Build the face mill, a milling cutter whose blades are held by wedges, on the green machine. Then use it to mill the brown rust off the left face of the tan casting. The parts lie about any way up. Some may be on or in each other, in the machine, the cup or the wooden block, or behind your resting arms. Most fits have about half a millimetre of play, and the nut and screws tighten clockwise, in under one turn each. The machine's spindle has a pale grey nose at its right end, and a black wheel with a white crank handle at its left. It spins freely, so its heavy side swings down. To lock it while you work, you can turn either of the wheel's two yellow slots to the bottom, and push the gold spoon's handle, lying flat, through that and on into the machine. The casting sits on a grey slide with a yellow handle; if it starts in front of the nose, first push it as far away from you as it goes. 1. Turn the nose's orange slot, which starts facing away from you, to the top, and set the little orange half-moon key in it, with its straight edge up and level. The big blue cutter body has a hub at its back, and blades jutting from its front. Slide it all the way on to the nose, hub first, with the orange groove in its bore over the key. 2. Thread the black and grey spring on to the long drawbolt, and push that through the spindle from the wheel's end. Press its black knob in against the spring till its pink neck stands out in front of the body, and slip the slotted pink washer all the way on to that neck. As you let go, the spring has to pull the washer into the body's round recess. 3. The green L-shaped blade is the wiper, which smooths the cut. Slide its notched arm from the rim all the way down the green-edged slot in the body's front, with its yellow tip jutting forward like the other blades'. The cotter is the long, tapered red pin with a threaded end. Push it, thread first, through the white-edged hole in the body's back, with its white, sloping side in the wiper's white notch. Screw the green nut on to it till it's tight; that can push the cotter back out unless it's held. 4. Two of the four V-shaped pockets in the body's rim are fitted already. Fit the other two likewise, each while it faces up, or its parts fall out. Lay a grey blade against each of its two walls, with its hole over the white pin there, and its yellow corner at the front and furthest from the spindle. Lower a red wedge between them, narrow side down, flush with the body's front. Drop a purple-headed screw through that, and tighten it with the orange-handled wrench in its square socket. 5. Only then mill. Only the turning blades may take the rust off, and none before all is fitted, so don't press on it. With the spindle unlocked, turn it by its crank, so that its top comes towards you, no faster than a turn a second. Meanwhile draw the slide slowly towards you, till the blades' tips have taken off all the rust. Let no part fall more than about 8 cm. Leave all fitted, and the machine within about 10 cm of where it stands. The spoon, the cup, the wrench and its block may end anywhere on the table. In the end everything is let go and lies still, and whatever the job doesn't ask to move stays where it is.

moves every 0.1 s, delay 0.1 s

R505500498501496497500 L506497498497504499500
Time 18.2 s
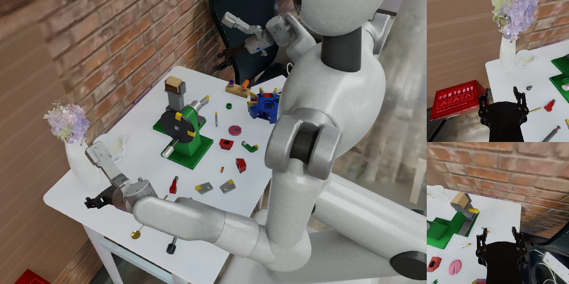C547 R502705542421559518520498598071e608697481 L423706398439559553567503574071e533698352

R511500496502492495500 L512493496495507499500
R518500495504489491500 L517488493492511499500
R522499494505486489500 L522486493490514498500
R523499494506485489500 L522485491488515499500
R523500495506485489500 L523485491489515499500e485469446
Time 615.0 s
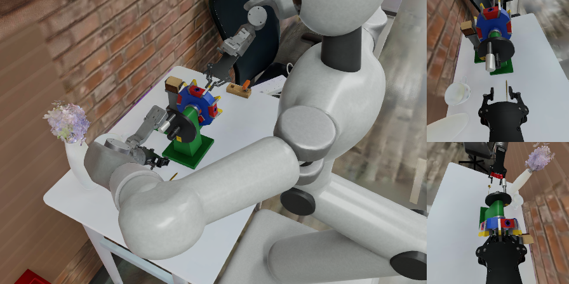C547 R494692486442565451419460543007e608625536 L459708434525571566586515451043e479624331

L504452513504498506500
L505459512503499505500
L505466510503500505500
L504482505502500503500
L503494502
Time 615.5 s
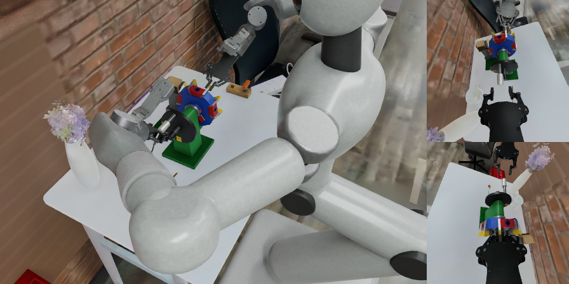C547 R494692486442565451419461543007e608625536 L460687439516569571586526455043e483619326

L502500500
L502500500
L502500500
L502500500
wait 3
L502506507500500499500
L504511513
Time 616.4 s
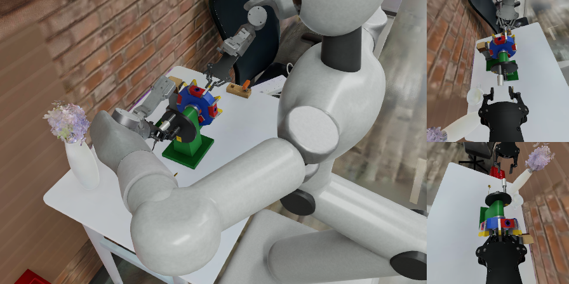C547 R494692486442565451419461543007e608625536 L460688440517568571586526455043e483619326

L504512512499501498500
L500510509
L498508508
L499507506
L499506505
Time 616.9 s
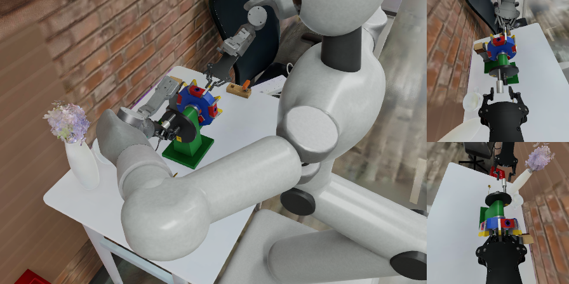C547 R494692486442565451419461543007e608625536 L463692445519569570585524454043e480619330

L498504504
L497504504
L497504504
L498505504
L498504504
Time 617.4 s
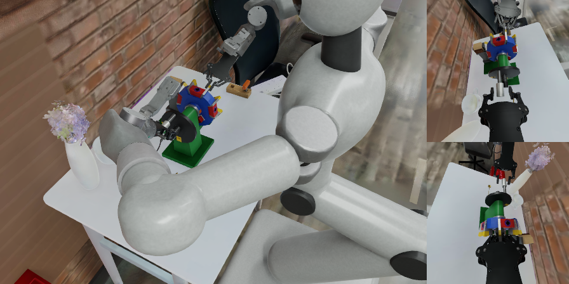C547 R494692486442565451419461543007e608625536 L463695447519569570585524454043e478620333

L497502502500499500460
L497501500500499500460
L497500500500499500469
L497501499500499500479
L497501499500499500479
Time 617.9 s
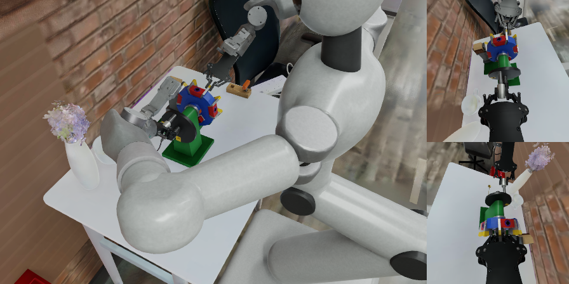C547 R495692486442565451419461543007e608625536 L463695448519568570585524454022e478620333

L497501499500499500479
L498501499
L498501499
L498501499
L498501499
L498501499
L498501499
hold
hold
R500501500500500500514
R500501500500500500514
R500500500500500500511
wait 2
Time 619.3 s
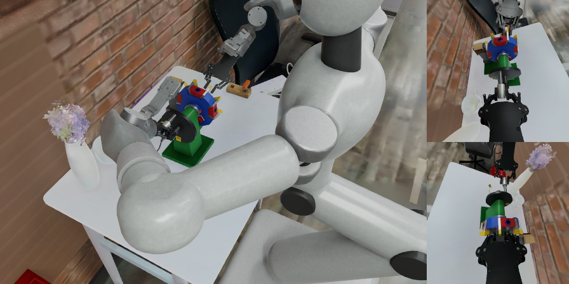C547 R495692486443566451418461543019e609625536 L463695448518568571586524454022e478620333

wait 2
R503495503
R507490507
R513484511
R517480514
R510486509
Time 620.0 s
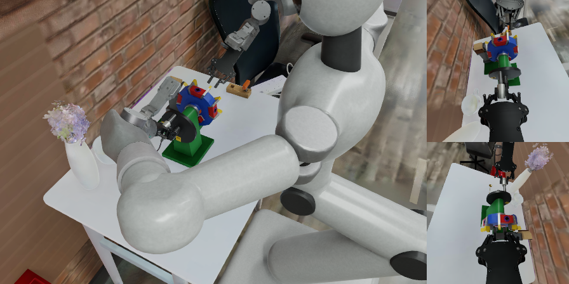C547 R499688490443566451418462543019e613625535 L463695448518568571586524454022e478620333

R502494503
R501499498
R501499498
R501500498
R501500498
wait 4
R495507508501500503525
R489515516503500505525
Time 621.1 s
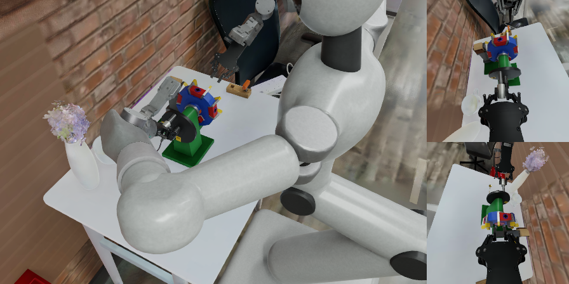C547 R500686492441564451419458542027e616626534 L463695448518568571586524454022e478620333

R486522523503501505516
R485523523503500505500
R487522522503501504500
R486523521503501504500
R485524523503500505500
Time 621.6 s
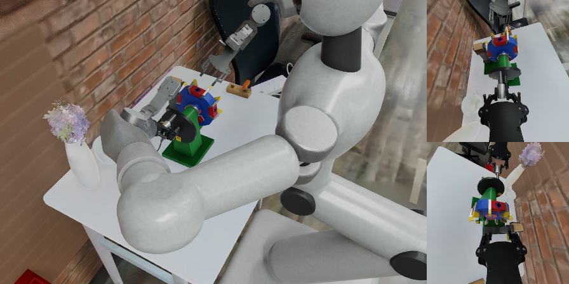C547 R492696503434561455425448540043e610626536 L463695448518568571586524454022e478620333

R487523521502500505500
R487523522503500505500
R486524523503500505500
R487523521503501504500
R487522520503501504500e484513501
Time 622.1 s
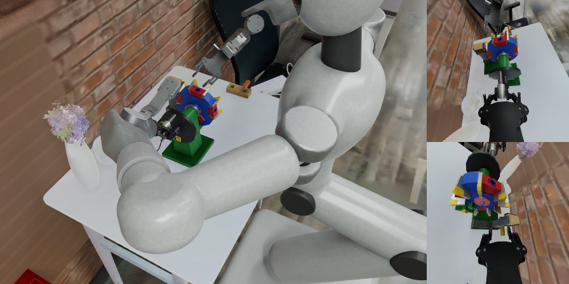C547 R485705514429556458430439537043e603628537 L463695448518568571586524454022e478620333

R488520518502500504500e484514501
R490519516501500503500
R492516512502500503500
R494510508
R496508506
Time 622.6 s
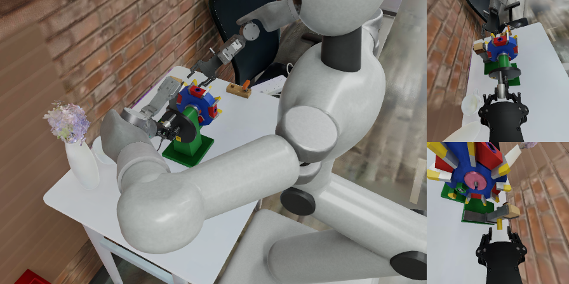C547 R480713522425552460435432534043e595633537 L463695448518568571586524454022e478620333

R495507507501500502500
R495506507
R496506505
R496505505501501501500
R496504505
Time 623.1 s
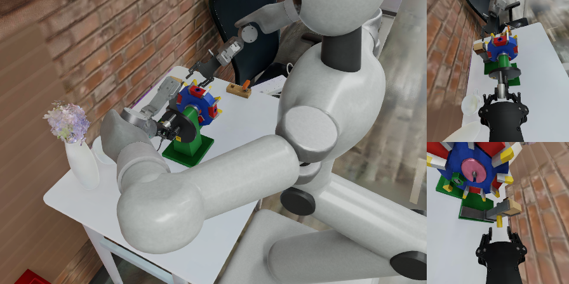C547 R478715525423551461437430533043e592635537 L463695448518568571586524454022e478620333

R497505505501500501500
R496504504
R498503502
R498501501
hold
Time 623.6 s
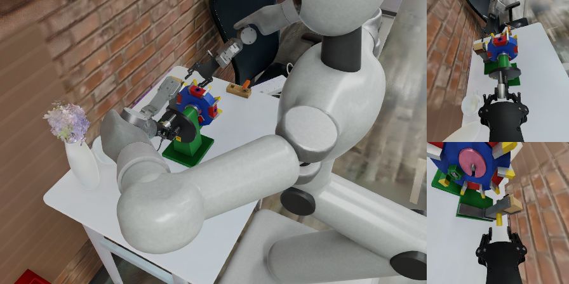C547 R478717526423551461437430533043e591636537 L463695448518568571586524454022e478620333

hold
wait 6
R493504496
R487508493
R488509493
R491508495
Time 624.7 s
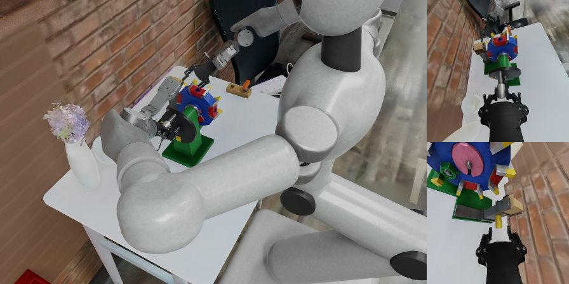C547 R474719525423550461437429533043e588637537 L463695448518568571586524454022e478620333

R492506496
R492505496
R494504497
R496504498
R496504498
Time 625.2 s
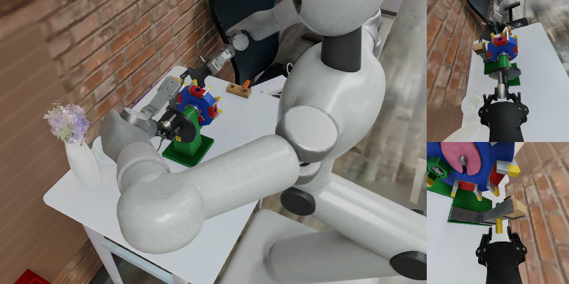C547 R470721523423550461437429533043e583639536 L463695448518568571586524454022e478620333

R495503498
R495503498
R496503499
R498502500500500501460
R500501500500500501460
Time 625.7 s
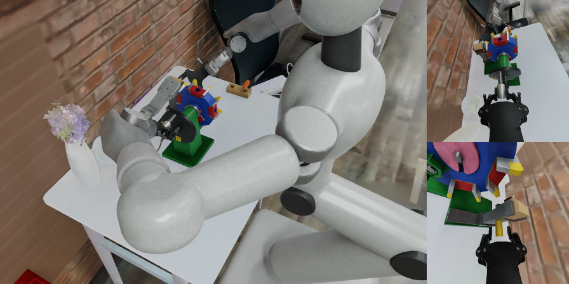C547 R468722522423550461437429533037e581640536 L463695448518568571586524454022e478620333

R501502500500500500469
R500499501500501500481
R500499501500501500481
R500500500500500500481
hold
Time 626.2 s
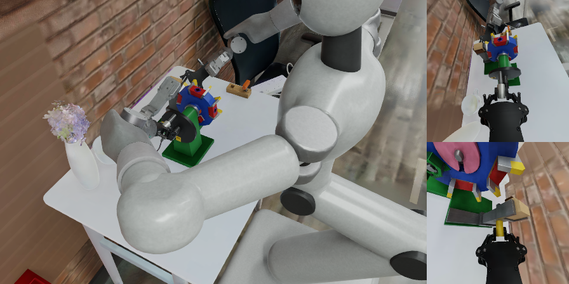C547 R468723522423550461438429533020e581640536 L463695448518568571586524454022e478620333

hold
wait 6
R501500500 L504501496
R502500499 L510501493
R504500498 L518504489
R506500497 L522508487
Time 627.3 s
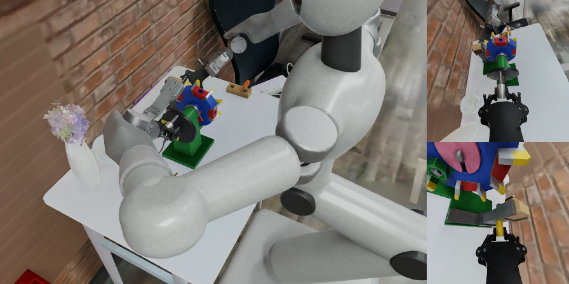C547 R469723521423550461438429533020e582640536 L467695446518568571586525455022e479621331

R507500497 L522515487
R506499497 L520520488
R506499497 L516525490
R506500497 L511528492
R505500497 L504529496
